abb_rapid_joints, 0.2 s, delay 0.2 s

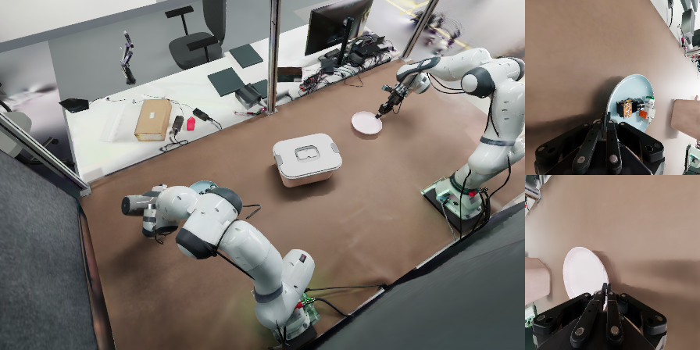R joints -4 32 -10 -112 48 126 -48, 583 -545 46, 2 55 -83, 1 -83 -55, 3. L joints 28 39 2 -100 -41 121 47, 585 714 44, 11 -55 -83, 13 -82 56, 2. Camera -68 648 1243, 45 -25 -86, -49 -87 0
T_ROB_R: MoveAbsJ [-4.1,31.7,-9.8,-111.7,48.4,125.8,-48.4], vmax, fine, tool0;
T_ROB_R: g_MoveTo 3.2;
T_ROB_L: MoveAbsJ [27.7,39.4,2.4,-99.5,-41.3,120.8,47.3], vmax, fine, tool0;
T_ROB_L: g_MoveTo 2.4;

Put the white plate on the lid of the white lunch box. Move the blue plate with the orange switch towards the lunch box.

T_ROB_R: MoveAbsJ [-3.4,27.4,-11.0,-113.8,45.7,123.4,-45.4], vmax, fine, tool0;
T_ROB_R: g_MoveTo 0.1;
T_ROB_L: MoveAbsJ [27.1,36.0,3.6,-100.6,-39.7,117.9,44.6], vmax, fine, tool0;
T_ROB_L: g_MoveTo 0.0;
